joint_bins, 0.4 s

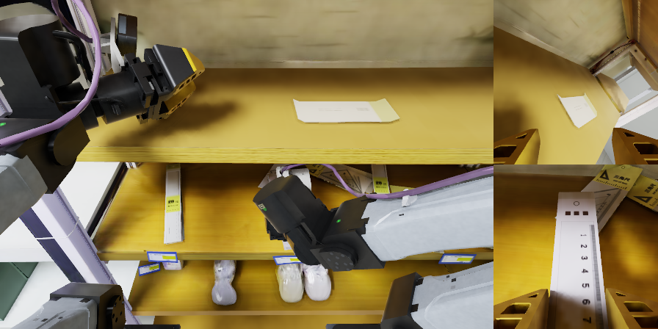R joints 57 66 19 1 41 35, 231 -67 75, 83 9 -55, 10 -99 -1, 35. L joints -3 43 43 -1 50 -50, 247 89 350, 60 -80 -1, -50 -39 77, 45. Camera -155 6 526, 76 1 -65, 0 -100 -1

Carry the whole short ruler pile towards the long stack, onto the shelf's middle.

133 185 153 158 130 130 61 128 128 128 128 128 128 125
